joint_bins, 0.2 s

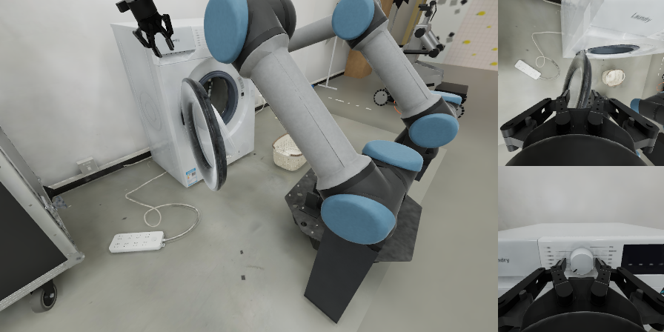R joints -169 -42 64 -191 -100 3, 905 12 812, 98 0 -19, 0 -100 -1, 61. L joints -177 -42 21 -68 -109 3, 775 342 807, -1 -33 -94, 1 -94 33, 46. Camera -64 766 948, 56 -57 -60, -71 -70 0

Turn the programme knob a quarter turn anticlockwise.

129 129 126 129 127 128 184 129 123 143 118 124 130 139
